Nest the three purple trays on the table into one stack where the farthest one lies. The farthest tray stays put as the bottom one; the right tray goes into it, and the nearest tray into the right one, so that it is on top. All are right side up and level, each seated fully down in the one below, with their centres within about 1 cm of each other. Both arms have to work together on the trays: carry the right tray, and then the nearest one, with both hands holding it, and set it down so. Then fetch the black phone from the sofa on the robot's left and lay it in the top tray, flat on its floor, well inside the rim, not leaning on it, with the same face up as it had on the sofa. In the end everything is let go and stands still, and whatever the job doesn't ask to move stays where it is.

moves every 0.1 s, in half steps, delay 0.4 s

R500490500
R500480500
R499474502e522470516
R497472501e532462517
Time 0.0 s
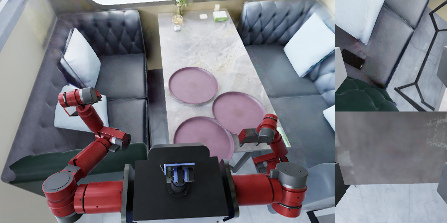C556 R608759366497600503600503505078e637742336 L399703399496583555580469552077e421707356

R506472502
R501484503
R499484502e527470507
R500476500e534458511
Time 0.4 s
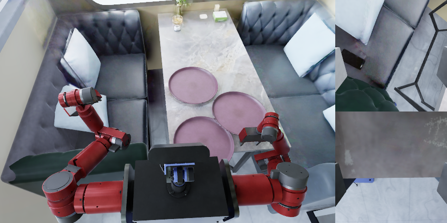C556 R608755366497600503600503505078e639739339 L399703399496583555580469552077e421707356

R508474502
R501474503500500500460
R499474502500500500460
R499484502502500501460e520472504
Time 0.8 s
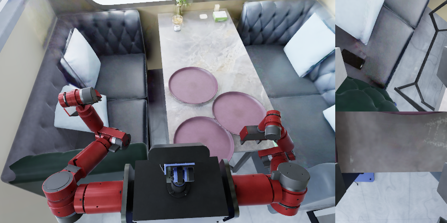C556 R608751366497600503600503505078e643733342 L399703399496583555580469552077e421707356

R499488502502500501479e525472500
R506484500501502498492
R500484500
R497488501
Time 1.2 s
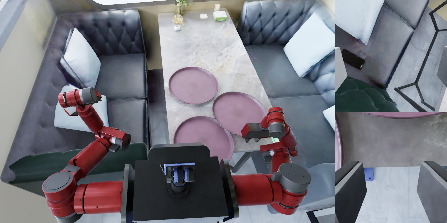C556 R608746366497600503600503505036e644728344 L399703399496583555580469552077e421707356

R499494502
Re507492498
hold
hold
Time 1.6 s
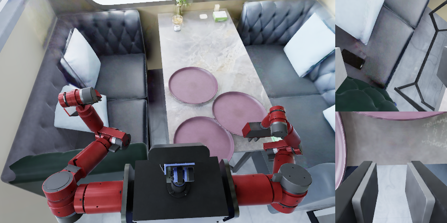C556 R608743366497600503600502505023e647724345 L399703399496583555580469552077e421707356

hold
hold
L501500503e500500500
L501502511e500500500
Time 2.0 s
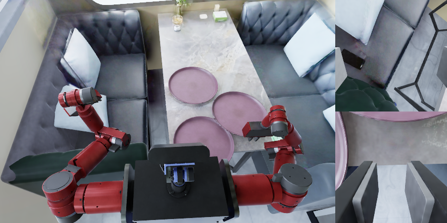C556 R608742366497600503600503505022e647722345 L399703399496583555580469552077e421707356

L501506521499500496500e500500500
L507510532499500491500e501500498
L509512543499500491500e503500499
L513518551499502489500e503502499
L519524559499502483500e503502499
L525532565499502479500e503502497
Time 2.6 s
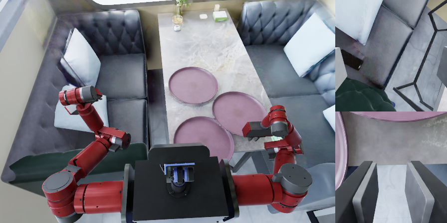C556 R608742366497600503600503505022e647722345 L399703402498584555579468552077e421707356

L534540570497502476500e503502497
L545546574497500470500e503502497
L558550574497500463500e506502496
L571556574497500457500e506502496
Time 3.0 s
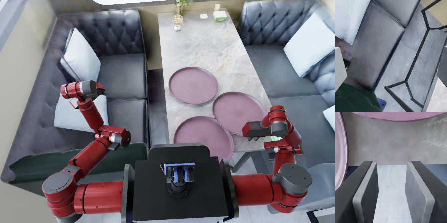C556 R608742366497600503600503505022e647722345 L402708415508583555576459551077e422707355

L583558569495498452500e506502496
L595558565493496445500e508500496
L607554560491492438500e508498496
L614546552486490434500e508498496
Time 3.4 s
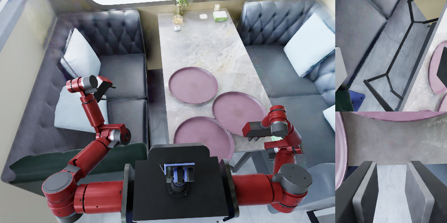C556 R608742366497600503600503505022e647722345 L414718432529579554563442551077e423708354

L621540548483488429500e508498496
L620530539478482426500e510500495
L621520535473480422500e513500494
L615514527468478422500e510498495
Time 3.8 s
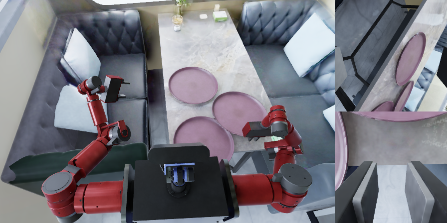C556 R608742366497600503600503505022e647722345 L435729446558562553530423557077e425708353

L610508523463476421500e513498494
L608504516458476421500e510496495
L603506515452476421500e512496495
L601504508448478422500e509498497
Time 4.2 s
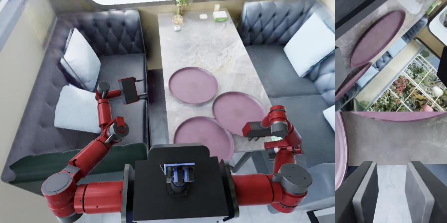C556 R608742366497600503600503505022e647722345 L461734456578531555477433570077e426708352

L594510497442478426500e512494495
L597512487441482430500e516492495
L599504482440484432500e512498495
L597514466440490440500e513496494
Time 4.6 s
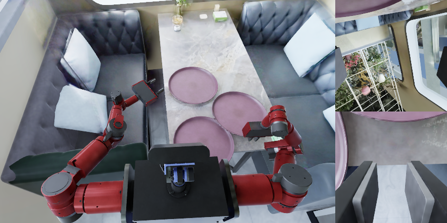C556 R608742366497600503600503505022e647722345 L483735460575503566435486575077e429707351

L600506457440494445500e512494495
L601504449439496449500e512492495
L596492443443500454500e509494497
L594488436448504460500e509494499
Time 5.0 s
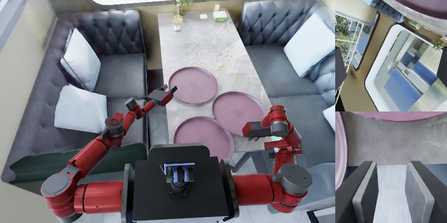C556 R608742366497600503600503505022e647722345 L503738457565499576436553555077e432706350

L589482434452504466500e509496497
L577478437457506469500e508496496
L568476440464508474500e507496498
L558474445471506480500e505498497
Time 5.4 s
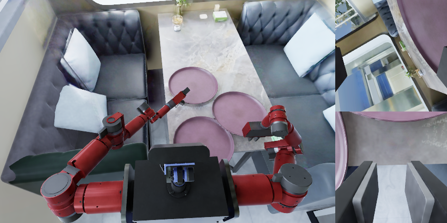C556 R608742366497600503600503505022e647722345 L524739446565510576462590520077e434704349

L547478454475506486500e505500497
L530486468483504488500e503498499
L517490480490502492500e502498501
L506496494e500500500
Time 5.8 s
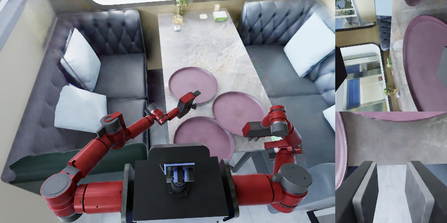C556 R608742366497600503600503505022e647722345 L541735433571518568483598492077e436703349

hold
hold
hold
hold
